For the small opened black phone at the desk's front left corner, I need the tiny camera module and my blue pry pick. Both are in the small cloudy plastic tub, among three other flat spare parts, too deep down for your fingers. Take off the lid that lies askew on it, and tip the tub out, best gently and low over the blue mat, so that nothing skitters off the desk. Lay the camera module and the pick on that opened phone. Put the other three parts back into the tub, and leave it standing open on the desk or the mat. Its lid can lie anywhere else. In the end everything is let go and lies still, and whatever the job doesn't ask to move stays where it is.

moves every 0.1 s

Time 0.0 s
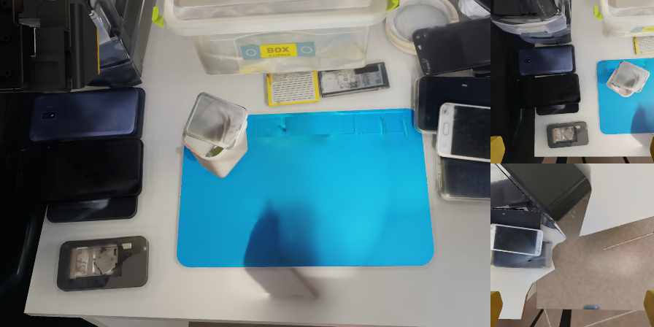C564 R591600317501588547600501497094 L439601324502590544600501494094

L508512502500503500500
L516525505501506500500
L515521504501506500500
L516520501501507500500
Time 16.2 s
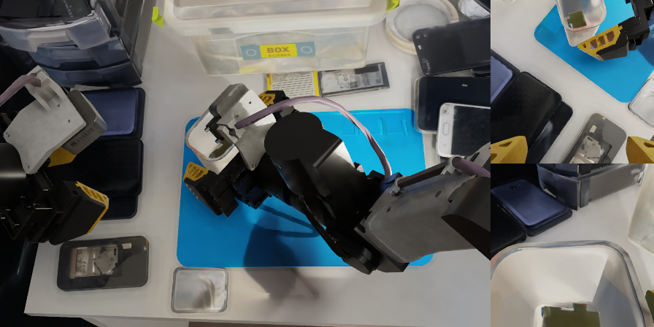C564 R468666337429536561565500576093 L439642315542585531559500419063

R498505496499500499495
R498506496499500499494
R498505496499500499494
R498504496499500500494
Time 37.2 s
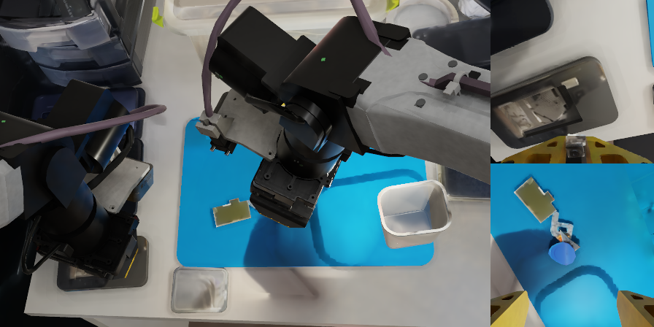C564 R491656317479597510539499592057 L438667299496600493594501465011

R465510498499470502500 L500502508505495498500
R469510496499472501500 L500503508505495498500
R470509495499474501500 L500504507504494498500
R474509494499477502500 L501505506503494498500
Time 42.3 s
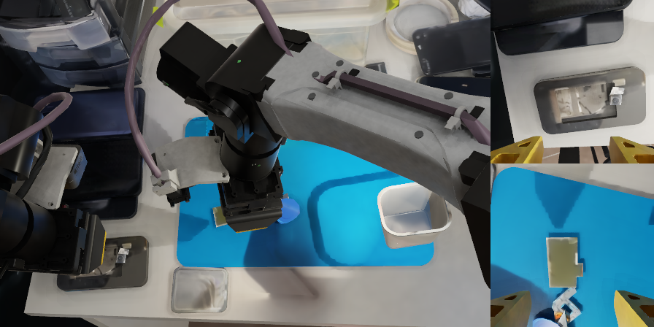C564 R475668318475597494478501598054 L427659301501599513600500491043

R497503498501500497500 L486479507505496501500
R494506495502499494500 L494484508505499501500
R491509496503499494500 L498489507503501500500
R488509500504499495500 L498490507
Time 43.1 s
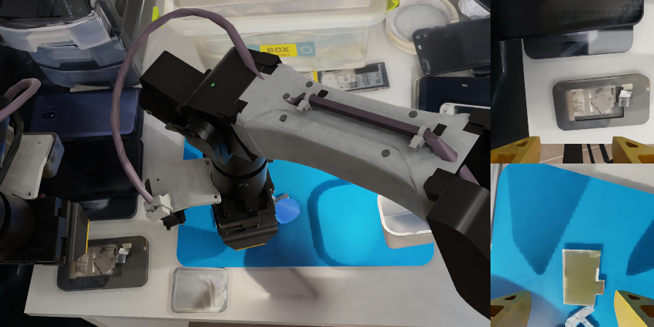C564 R474673315484599493475502597054 L425655303500598518600501494044

R495508506502502501500 L500498501
R497510504
R499513502
R501515501
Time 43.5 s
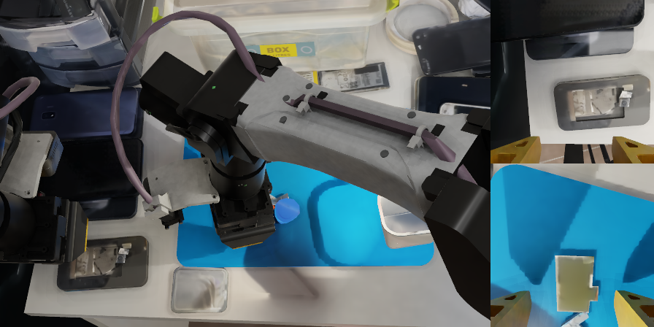C564 R474674315483598495475501597054 L425655303500598518600501494044

R501514501
R500511502
R499508502
R499507503501502499495
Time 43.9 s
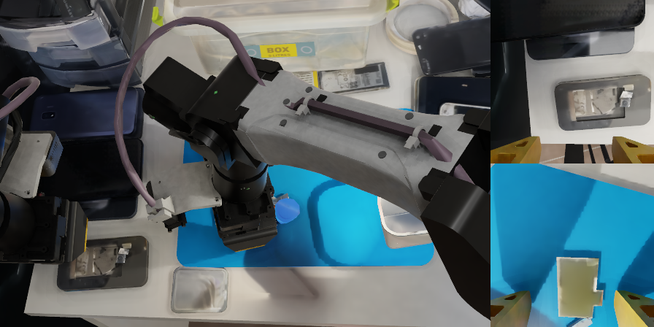C564 R474675315483598494475501597053 L425655303500598518600502494044

R499507503501502499495
R499507503501502499494
R499507503501502499494
R499506502500502499494
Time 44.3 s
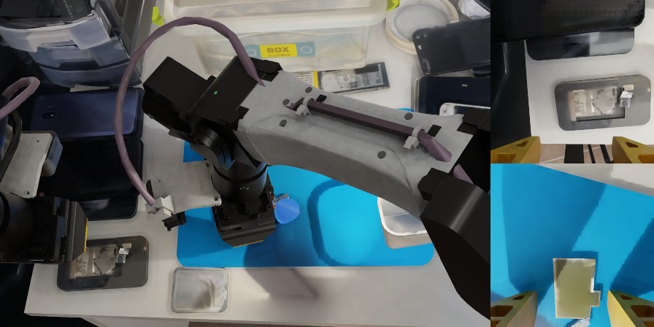C564 R474675315483598495476500597044 L425655303500598518600502494044

R500506501500501499494
R500506501500501499494
R500506501500500498494
R500506501500500498494
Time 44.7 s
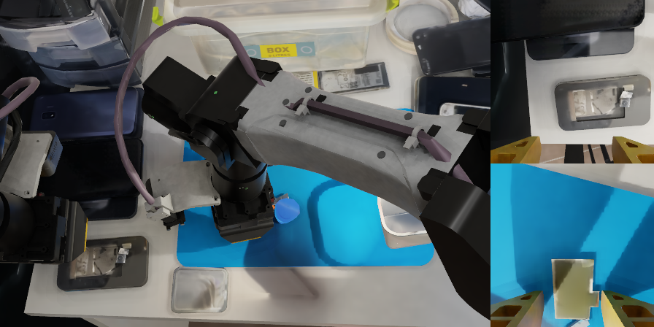C564 R474675316483598495476500597035 L425655303500598518600502494044

R500506501500500499494
R500506500500500499494
R501506500500500499494
R501506500500500499494
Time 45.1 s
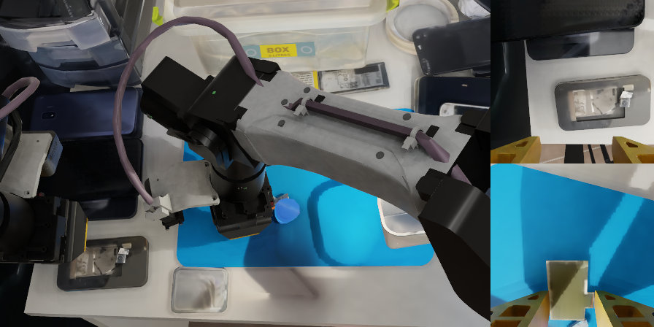C564 R473675316483598495476500597027 L425655303500598518600502494044

R501506500500500498494
R502506500500500498494
R501506500500500499495
R501506500500500499495
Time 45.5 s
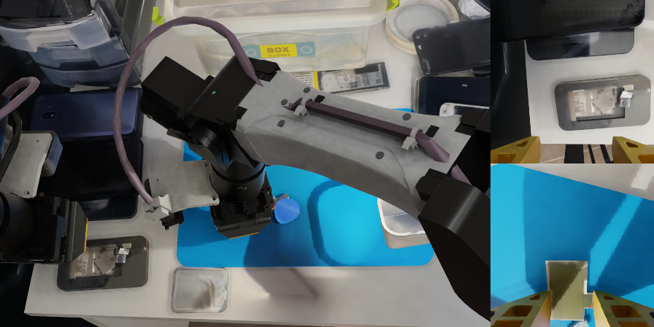C564 R473675316483598495476500597026 L425655303500598518600502494044

R501506500500500499507
R502506500
R502506500
R502506500
R502506500
R502506500
R502506500
R502506500
R499490502502500502500
R497474504504500505500
R501455504505500506500
R506437504507501507500
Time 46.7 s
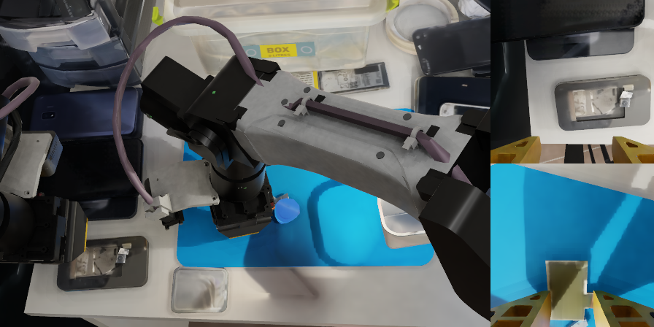C564 R474674316483599496476500597026 L425655303500598518600502494044

R525425501505502503500
R541420498503503499500
R545432498502503498500
R544448501503503498500
